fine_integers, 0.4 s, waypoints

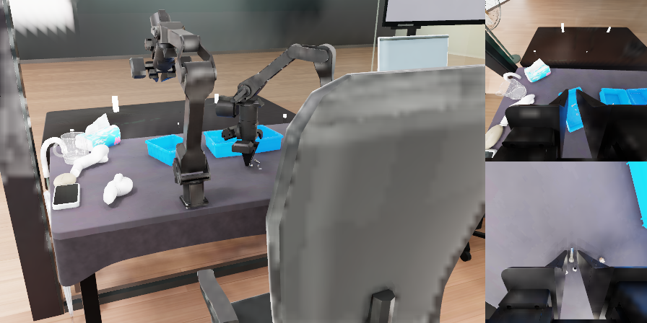R 196 -13 17, -1 1 -100, 80 -60 -1, 15. L 354 231 279, 77 0 -64, -1 -100 -1, 12. Camera -1027 516 521, 86 -36 -35, -38 -92 0
19647,-1309,1703,-28029,-13966,28,1549,35363,23050,27859,-28414,168,-13374,1183

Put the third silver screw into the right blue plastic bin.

19624,-1288,1381,-27959,-14118,64,0,35366,23055,27864,-28416,168,-13375,1212
